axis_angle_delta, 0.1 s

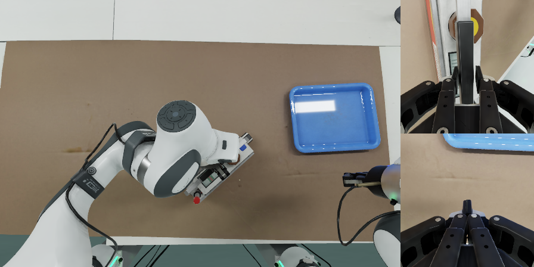R 388 -440 222, 0 0 -100, 10 -99 0, 0. L 411 -56 190, -30 -27 -92, -70 -60 40, 26. Camera 440 -9 867, 11 1 -99, 1 -100 0

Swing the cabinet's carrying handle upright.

right position: 0.0 0.0 0.0; rotation: 0.97 0.04 0.23 0.1; gripper: 0.0
left position: -0.9 -1.3 -0.1; rotation: 0.69 -0.69 0.22 4.3; gripper: 2.6
